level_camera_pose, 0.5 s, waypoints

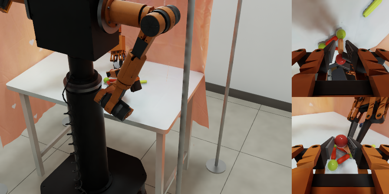R -179 968 1715, -35 46 82, 90 -8 43, 34. L -153 984 1760, 2 83 -56, 81 -35 -48, 26. Camera 1056, 0 55 84, 100 0 0
R455742679465546582590492543034 L462746690502583444581465452026

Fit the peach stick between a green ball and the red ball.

R455742679465546582590492543028 L463742695503583444581465453027
